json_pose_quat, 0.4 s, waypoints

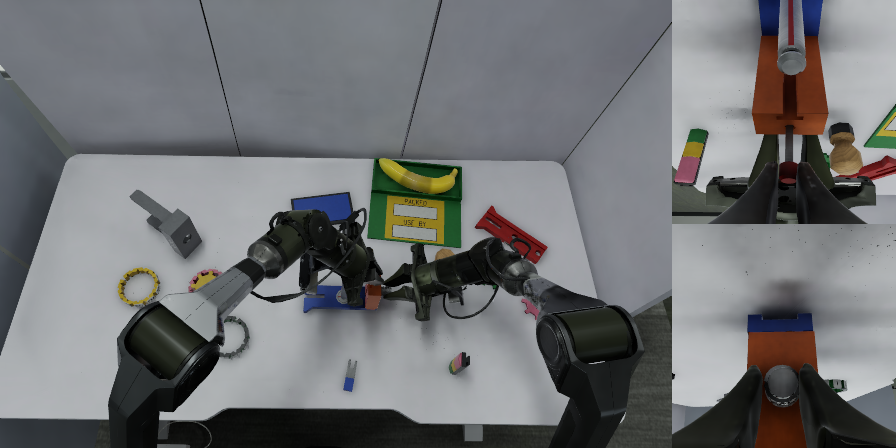R 338 -86 57, -2 70 -71, -100 -2 1, 20. L 338 -51 134, 0 -57 -82, 100 0 0, 10. Camera 17 27 952, 46 0 -89, 3 -100 2
{"right": {"position": [0.338, -0.086, 0.057], "rotation": [0.264, -0.659, 0.648, 0.275], "gripper": 0.020}, "left": {"position": [0.338, -0.051, 0.134], "rotation": [0.210, 0.673, 0.676, -0.213], "gripper": 0.010}}

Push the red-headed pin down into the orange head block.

{"right": {"position": [0.338, -0.081, 0.058], "rotation": [0.266, -0.658, 0.649, 0.274], "gripper": 0.000}, "left": {"position": [0.339, -0.051, 0.133], "rotation": [0.211, 0.672, 0.677, -0.212], "gripper": 0.000}}
